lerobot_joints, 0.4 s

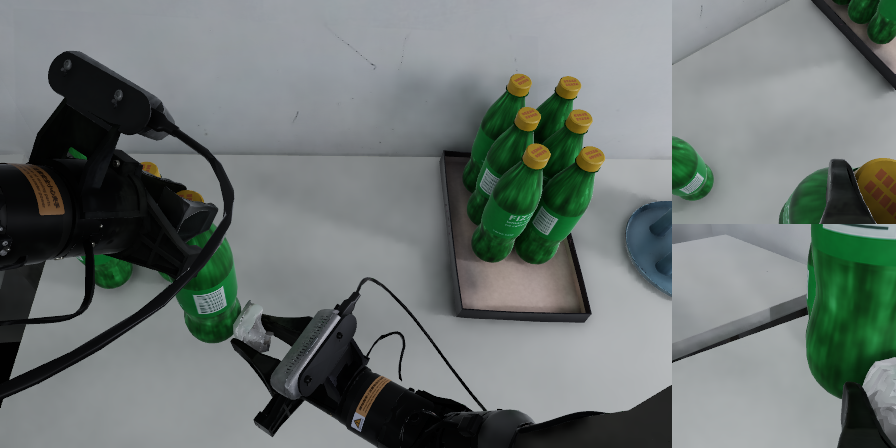R joints 56 97 -27 1 -54 0, 239 43 164, 57 80 -20, 82 -58 0, 27. L joints -36 71 -81 -3 59 1, 265 82 357, 53 -47 -71, -63 -77 4, 28. Camera 2 -8 721, 56 -6 -83, -4 -100 5
{"right_j1.pos": 55.7, "right_j2.pos": 96.7, "right_j3.pos": -26.6, "right_j4.pos": 0.5, "right_j5.pos": -54.4, "right_j6.pos": -0.3, "right_grip.pos": 27, "left_j1.pos": -36.4, "left_j2.pos": 70.9, "left_j3.pos": -81.4, "left_j4.pos": -2.9, "left_j5.pos": 59.5, "left_j6.pos": 1.0, "left_grip.pos": 27}

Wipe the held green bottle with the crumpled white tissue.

{"right_j1.pos": 53.7, "right_j2.pos": 87.2, "right_j3.pos": -24.3, "right_j4.pos": 0.4, "right_j5.pos": -34.7, "right_j6.pos": -0.2, "right_grip.pos": 21, "left_j1.pos": -35.8, "left_j2.pos": 72.4, "left_j3.pos": -82.5, "left_j4.pos": -3.1, "left_j5.pos": 59.1, "left_j6.pos": 1.0, "left_grip.pos": 0}
